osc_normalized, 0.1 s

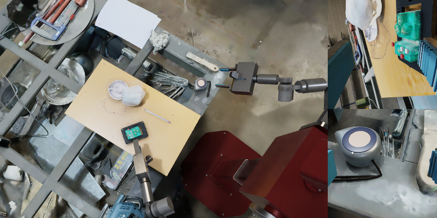R 408 -267 72, 76 30 -57, 38 -93 2, 74. L 518 234 87, 73 -56 -39, -31 24 -92, 52. Camera 355 246 1346, 13 -17 -98, -79 -61 0

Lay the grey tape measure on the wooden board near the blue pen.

[0.076, 0.067, -0.030, -0.013, 0.050, 0.093, -1.00, 0.000, 0.000, 0.000, 0.000, 0.000, 0.000, -0.44]
